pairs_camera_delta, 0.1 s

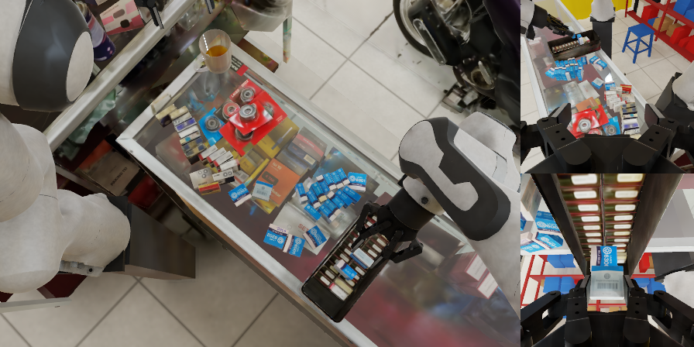R 211 156 833, -52 72 46, 74 65 -18, 36. L -134 -280 759, 27 87 41, -94 33 -10, 85. Camera 968, 0 -27 -96

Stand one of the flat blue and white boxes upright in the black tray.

R: position x=-1 y=+1 z=+2 rotation rx=+0.0 ry=+0.1 rz=-0.2 grip=-36 | L: position x=+0 y=+0 z=+0
